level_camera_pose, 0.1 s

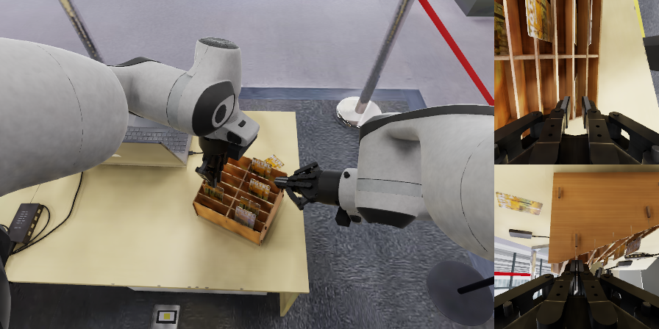R 80 595 343, -78 49 39, -45 0 -89, 2. L -87 595 358, -11 97 -23, -44 -25 -86, 16. Camera 743, -1 83 56, 100 1 0
R520649336422549539455500411002 L478649339489597477456475414016

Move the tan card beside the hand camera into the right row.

R520650336423550539455500411000 L478651339489597477456475414016
